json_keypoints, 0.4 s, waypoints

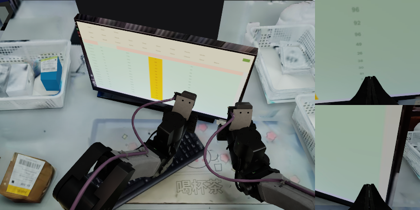R 347 -163 203, 99 -4 -12, -4 -100 2, 0. L 385 -35 205, 90 -41 -12, -42 -91 0, 0. Camera -119 77 883, 59 -2 -81, -3 -100 0
{"right": {"points": [227.8, -158.4, 217.9, 347.1, -153.3, 202.8, 346.4, -173.3, 203.2]}, "left": {"points": [276.8, 14.7, 219.1, 381.0, -43.9, 204.7, 389.3, -25.8, 204.7]}}

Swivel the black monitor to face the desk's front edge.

{"right": {"points": [230.1, -157.8, 226.2, 350.0, -152.0, 216.2, 349.3, -172.0, 216.3]}, "left": {"points": [284.5, 13.5, 224.9, 389.2, -45.1, 214.8, 397.4, -26.9, 214.7]}}
